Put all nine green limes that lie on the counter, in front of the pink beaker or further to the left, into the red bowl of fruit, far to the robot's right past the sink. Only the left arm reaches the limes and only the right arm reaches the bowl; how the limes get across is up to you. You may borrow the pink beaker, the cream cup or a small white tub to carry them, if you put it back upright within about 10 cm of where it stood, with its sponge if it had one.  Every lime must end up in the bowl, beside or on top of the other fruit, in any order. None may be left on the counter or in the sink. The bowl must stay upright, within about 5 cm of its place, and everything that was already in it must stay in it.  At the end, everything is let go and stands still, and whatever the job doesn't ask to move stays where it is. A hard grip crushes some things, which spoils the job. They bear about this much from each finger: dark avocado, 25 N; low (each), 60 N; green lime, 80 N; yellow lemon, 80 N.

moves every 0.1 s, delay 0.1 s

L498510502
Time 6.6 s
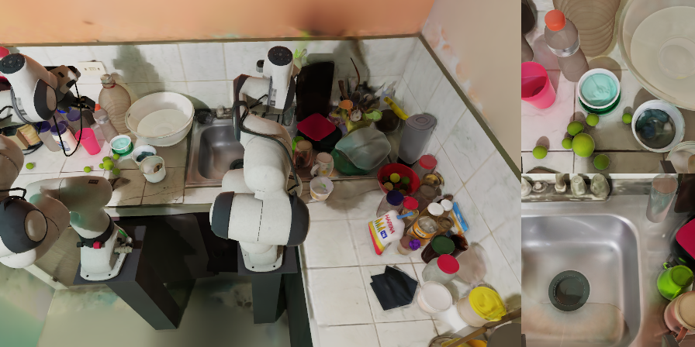C551 R505698492498587549600500504088e494652340 L328697484498587549600500503088e348653332

L497520504
L494530506
L492536507
L490539508498497498500
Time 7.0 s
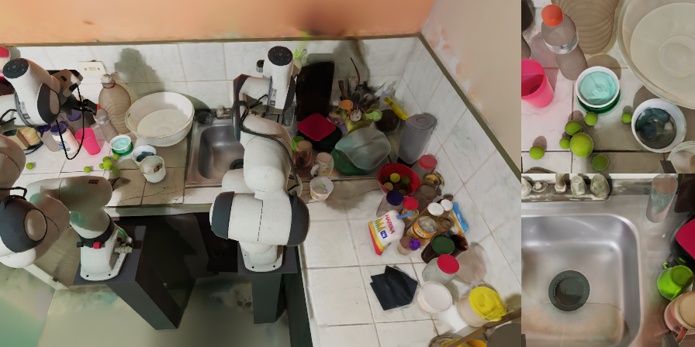C551 R505698492498587549600500504088e494652340 L328704485499587549600499503088e348652334

L489539508496495498500
L488539508494492497500
L488538509492489496500
L488538510491486494488
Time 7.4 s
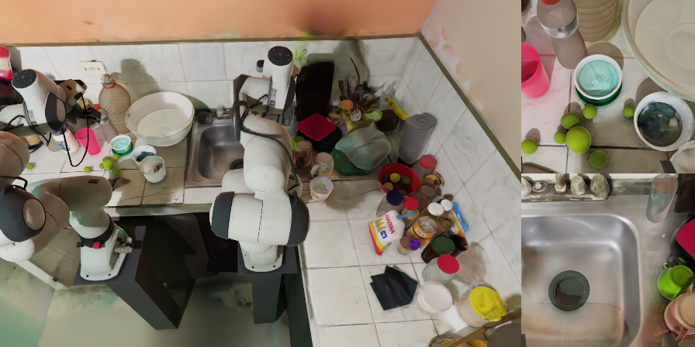C551 R505698492498587549600500504088e494652340 L326715486499589545600497508088e348647339

L489538511491485494488
L490538511490484493488
L491538511490483493500
L491537512489482493500
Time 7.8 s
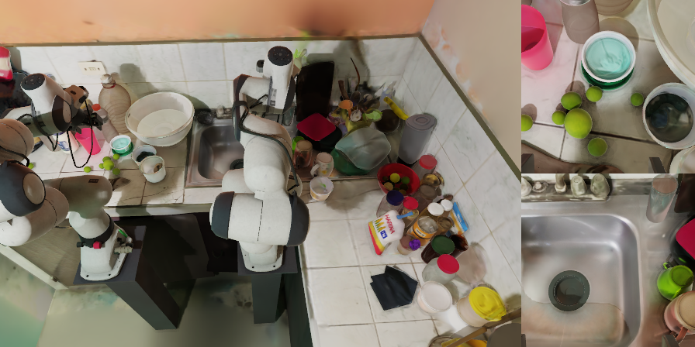C551 R505698492498587549600500504088e494652340 L323728487499593536597492523076e348638350

L491535513488482494500
L491535514488482494500
L491536515488481495500
L492537516488481495500
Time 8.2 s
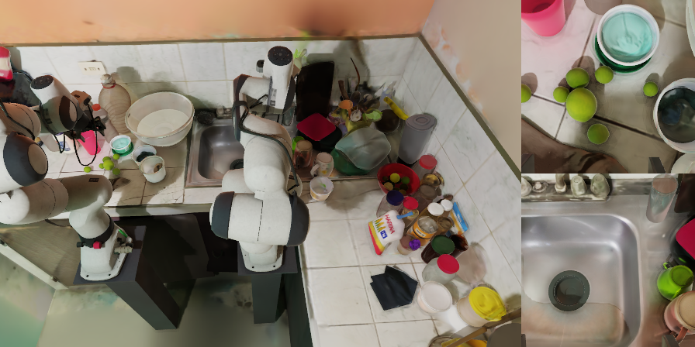C551 R505698492498587549600500504088e494652340 L321739488499597525591491540076e348630364

L492537516488481496500
L492538516489481496500
L492538516489482496500
L492538515490483497500
